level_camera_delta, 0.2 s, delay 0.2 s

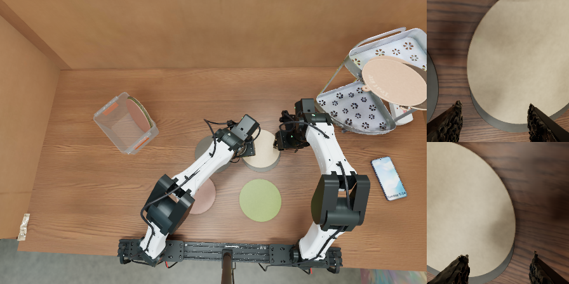R 208 891 236, -24 97 1, 96 24 12, 45. L 63 884 212, 28 96 10, 95 -29 9, 49. Camera 945, -6 96 27, 100 6 0

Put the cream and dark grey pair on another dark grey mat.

R494515498496497505501 L501520497493496500499
